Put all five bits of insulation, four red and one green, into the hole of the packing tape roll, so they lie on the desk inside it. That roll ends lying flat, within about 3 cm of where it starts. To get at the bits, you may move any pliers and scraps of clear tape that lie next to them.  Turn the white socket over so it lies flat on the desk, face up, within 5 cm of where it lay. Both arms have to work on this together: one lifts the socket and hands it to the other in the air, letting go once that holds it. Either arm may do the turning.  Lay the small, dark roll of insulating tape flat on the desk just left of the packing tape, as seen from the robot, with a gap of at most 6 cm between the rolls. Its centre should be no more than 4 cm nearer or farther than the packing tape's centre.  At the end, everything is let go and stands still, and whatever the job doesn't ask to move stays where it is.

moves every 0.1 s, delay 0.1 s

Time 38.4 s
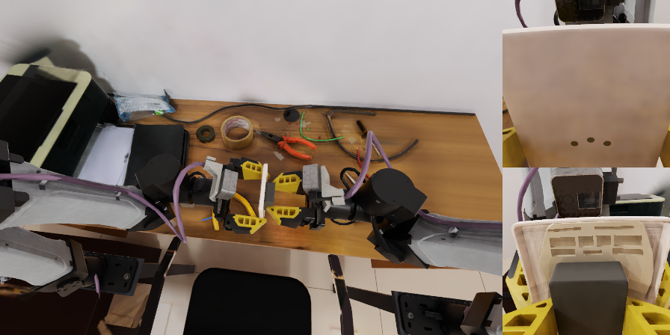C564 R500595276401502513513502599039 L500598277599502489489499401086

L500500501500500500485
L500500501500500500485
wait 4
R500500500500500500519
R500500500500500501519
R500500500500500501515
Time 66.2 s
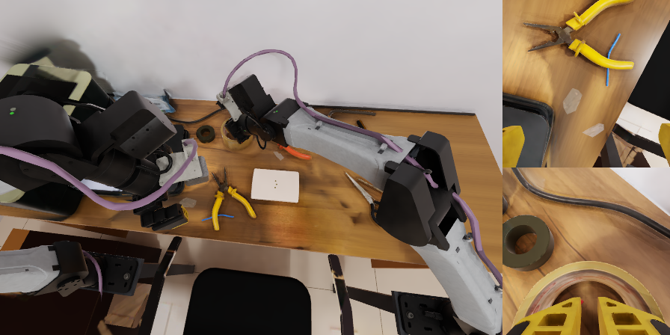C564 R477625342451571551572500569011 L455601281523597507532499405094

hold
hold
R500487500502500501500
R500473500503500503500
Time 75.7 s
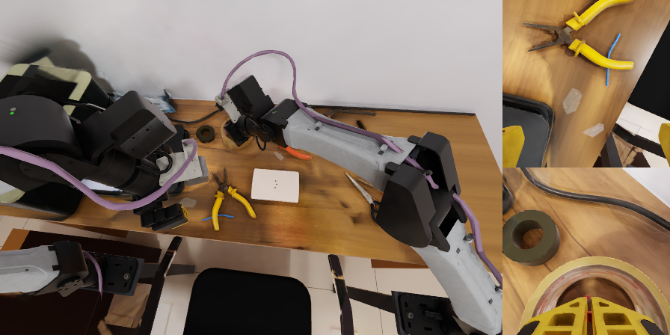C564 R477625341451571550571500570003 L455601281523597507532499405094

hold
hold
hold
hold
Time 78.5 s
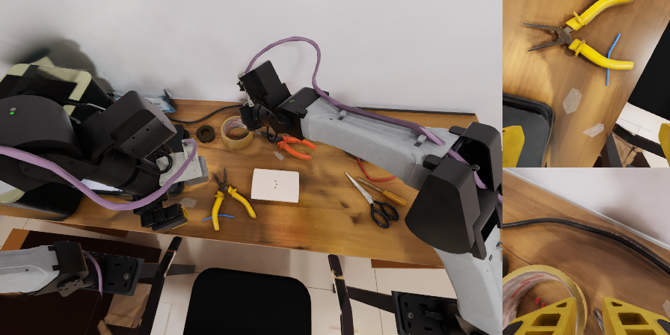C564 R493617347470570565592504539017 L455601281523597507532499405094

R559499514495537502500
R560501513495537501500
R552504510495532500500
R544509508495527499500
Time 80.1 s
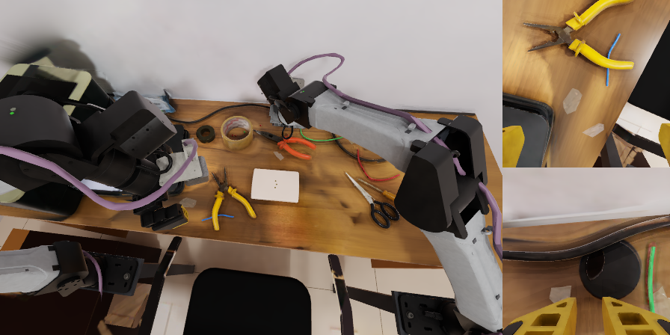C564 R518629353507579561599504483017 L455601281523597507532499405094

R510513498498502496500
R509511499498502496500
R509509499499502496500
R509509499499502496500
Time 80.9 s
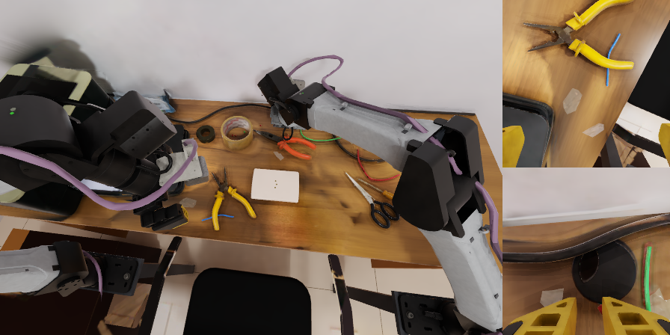C564 R520630353510579561598502482017 L455601281523597507532499405094

R503505497
R501503498
hold
hold
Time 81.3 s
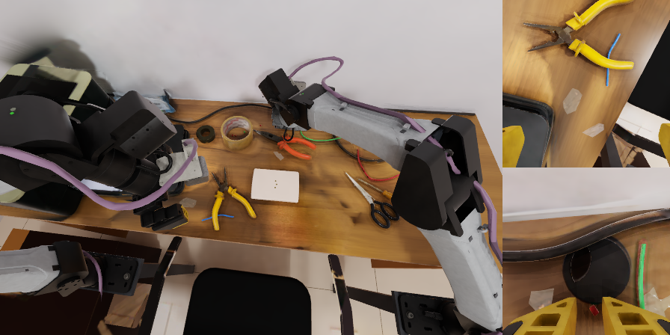C564 R521632353512580559598500481017 L455601281523597507532499405094

hold
R500504499
R502509498499500499500
R501511498
R500509500499500500500
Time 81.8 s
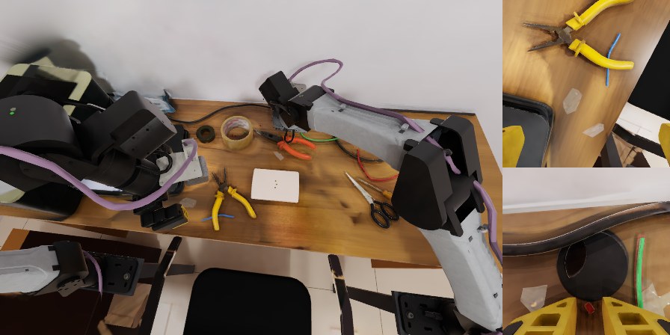C564 R522634352513580558598498481017 L455601281523597507532499405094

R499508501
R499509501499500500500
R499512500
R500515500498500499500
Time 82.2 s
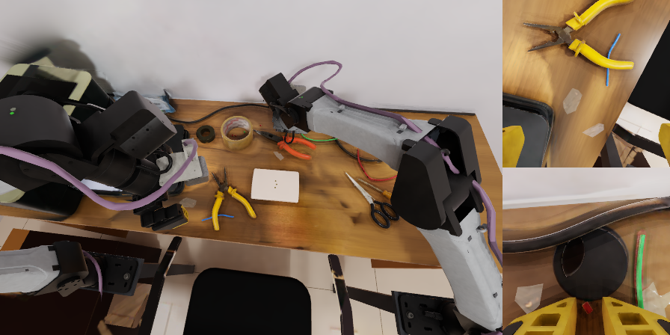C564 R522635352513580558598498481017 L455601281523597507532499405094

R500514499
R500514498
R499511498498499500482
R499507499498499500482
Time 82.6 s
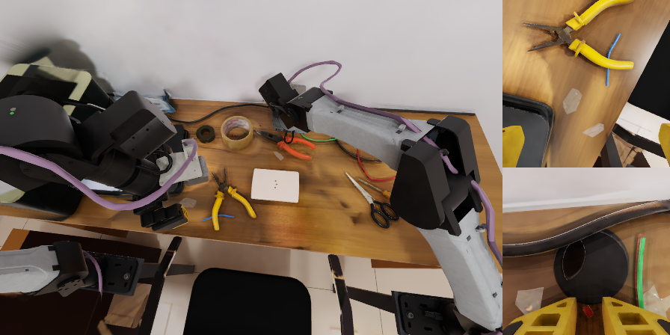C564 R522635352513580559598498481011 L455601281523597507532499405094

R499503499499499500495
R498498499499499501495
R497483501502499503495
R496469502504500504495
R492453503507498506495
R487437504509496508495
R475430501512489509495
R464429499513482509495
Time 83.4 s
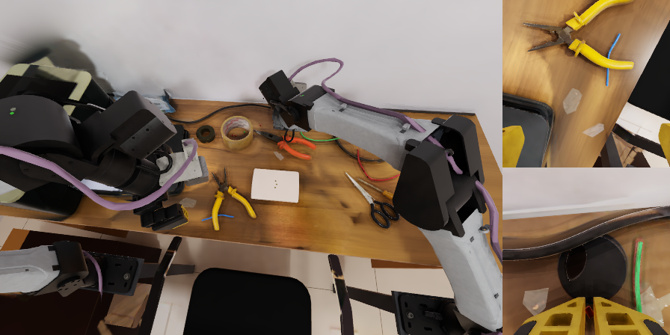C564 R522631353512579561598500481005 L455601281523597507532499405094

R451441494512473507495
R439452490512466506495
R433461486511462504495
R432462486511461504495
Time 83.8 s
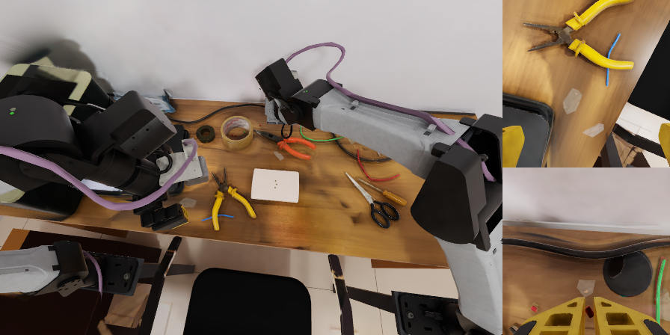C564 R511621351496575567600503503005 L455601281523597507532499405094

R432456487512460505495
R432453488513460506495
R433453487513460506495
R431452487513460507495
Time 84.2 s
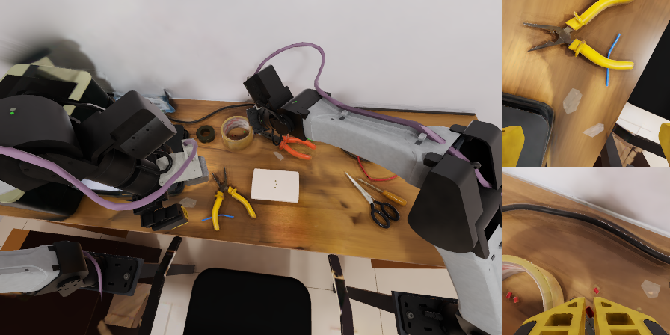C564 R495619346474573564593501537005 L455601281523597507532499405094

R441465489511466506495
R452485489507473504495
R468508490503481500495
R478518492500486499495
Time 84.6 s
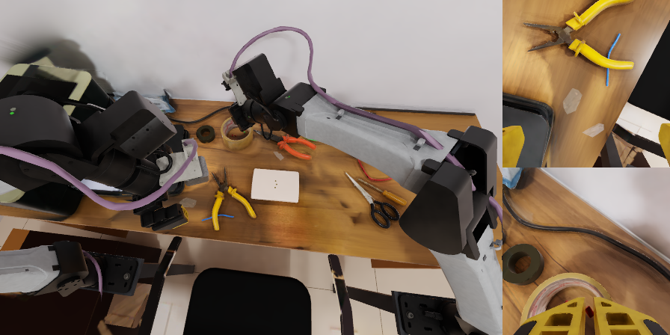C564 R482612344454567559579500561005 L455601281523597507532499405094

R484516494499490500495
R485509495500493502495
R486501497501494503495
R486498498501495503495
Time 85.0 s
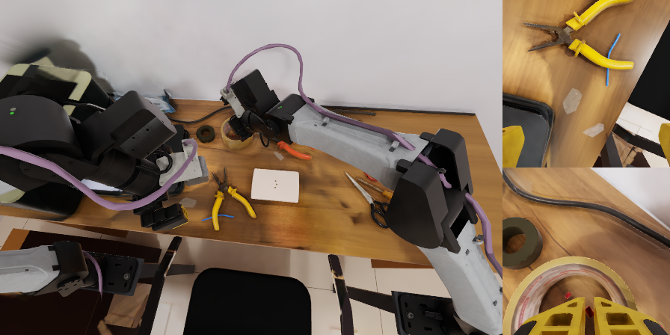C564 R481622343455571554576499566005 L455601281523597507532499405094

R486498498501495503495
R487498498501495503495
R487495497501495503495
R488495497501495503495
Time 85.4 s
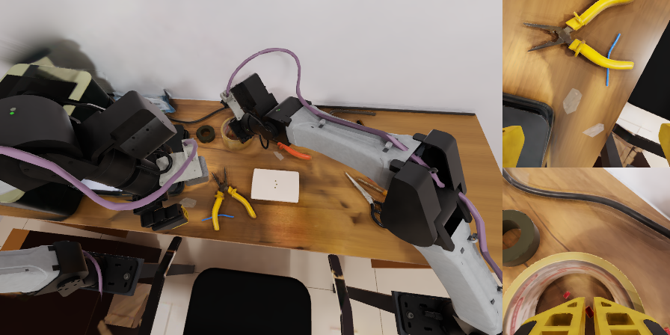C564 R480625343455572553575498566005 L455601281523597507532499405094

R487497497501495503495
R488499497500496503495
R488499497500496503495
R488499497500496503495
R489499497500496503495
R489498497500496503495
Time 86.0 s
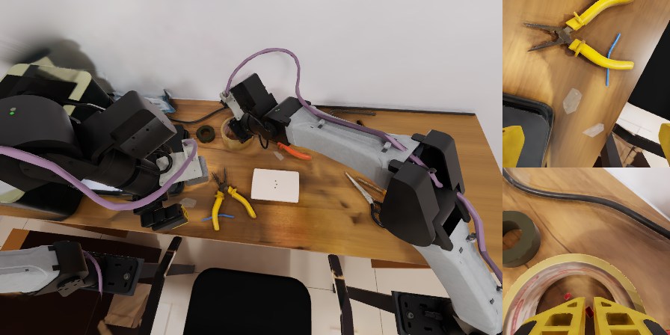C564 R480625343455572553575498566005 L455601281523597507532499405094

R489499496500496503495
R489499496500496503495
R490498497500496503495
R493498497500497502495
R495496499
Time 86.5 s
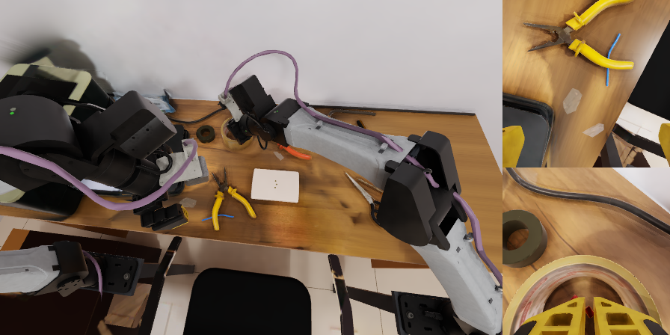C564 R478626342453572551573500568005 L455601281523597507532499405094

R498494501
R499493502
R499493502
R499494502
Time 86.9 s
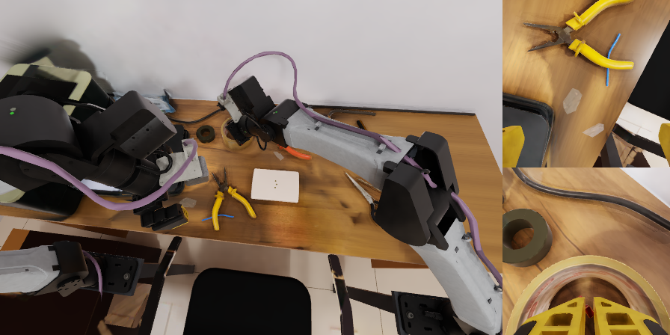C564 R478626342452572550572500569005 L455601281523597507532499405094

R500495501
R500497500
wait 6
R501499500501500500514
R501499500501500500506
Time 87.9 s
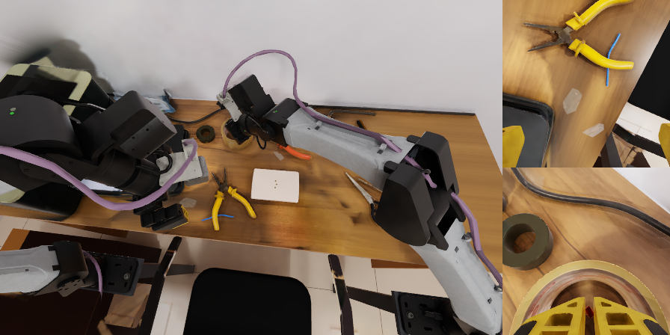C564 R477625342451571551572500569006 L455601281523597507532499405094

hold
hold
R500497500
R500496500
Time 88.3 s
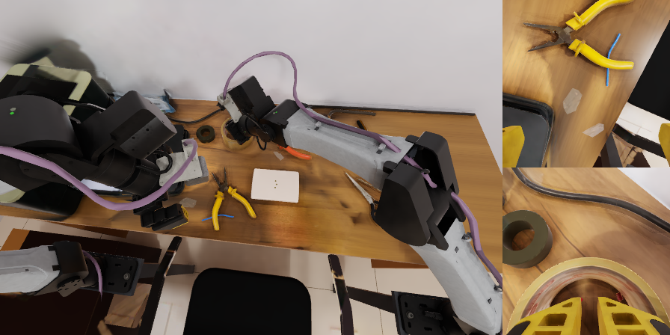C564 R477626342451571550572500569011 L455601281523597507532499405094

R500496500
R500482500502500502500
R500468501503501504500
R500452502505500506500
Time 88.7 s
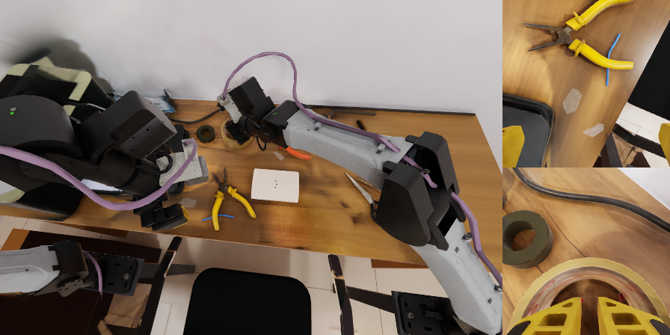C564 R477625342451571551572500569011 L455601281523597507532499405094

R500440504507500507500
R510453509505498505500
R521473514503496501500
R534504520499494497500
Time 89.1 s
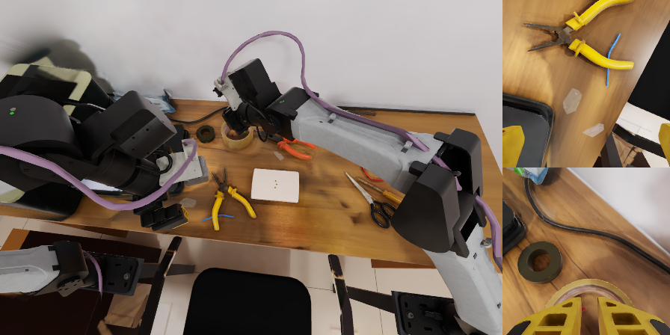C564 R477611343446564555571499570011 L455601281523597507532499405094

R547527526495493493500
R545537522494493492500
R535537516494492493500
R520542504493492493500
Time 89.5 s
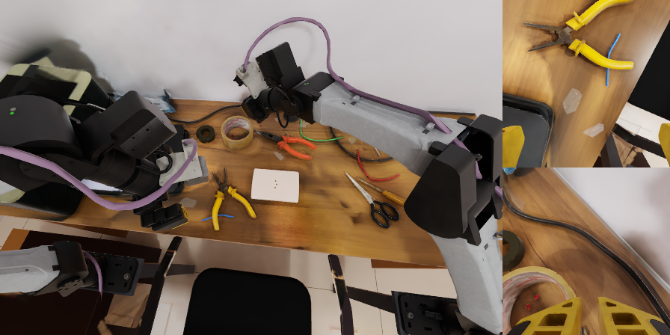C564 R491613352447567553569497572011 L455601281523597507532499405094

R510546496491493494500
R505549493491494494500
R506548495491496494500
R505542495492497495500
